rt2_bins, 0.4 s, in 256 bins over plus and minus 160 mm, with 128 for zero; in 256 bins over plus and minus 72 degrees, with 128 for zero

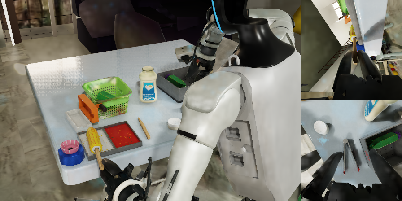R 283 -233 97, 25 11 -96, 72 -69 11, 73. L 264 173 24, 97 -19 12, 18 32 -93, 9. Camera -261 594 571, 58 -66 -48, -75 -66 0

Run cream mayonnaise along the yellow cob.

0 123 126 125 125 134 132 12 129 128 128 128 128 128 255
